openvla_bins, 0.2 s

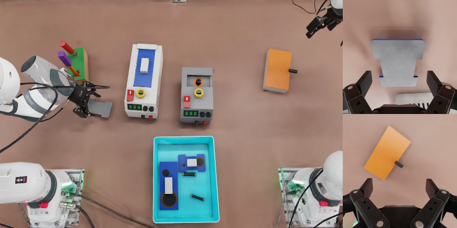R 554 -305 912, 1 32 95, 93 -36 11, 87. L -335 -36 1088, 38 36 85, 18 -93 32, 88. Camera 1054, -1 -32 -95

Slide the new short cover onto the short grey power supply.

128 128 128 128 128 128 255 127 128 128 128 128 128 255
